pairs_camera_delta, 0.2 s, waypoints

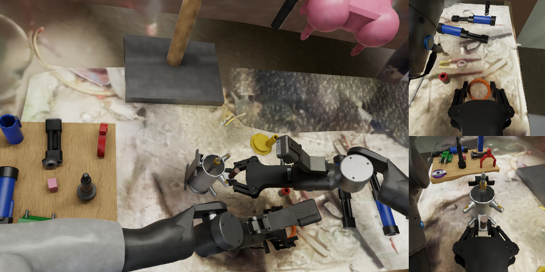R 52 91 730, -97 4 25, 9 -88 47, 18. L 195 208 760, 67 14 73, 23 89 -38, 50. Camera 707, 28 -44 -85

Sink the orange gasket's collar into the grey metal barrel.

R: position x=+0 y=+0 z=+0 rotation rx=+0.1 ry=-0.9 rz=+0.1 grip=-18 | L: position x=+7 y=-14 z=-25 rotation rx=+0.0 ry=+0.0 rz=+0.8 grip=-43
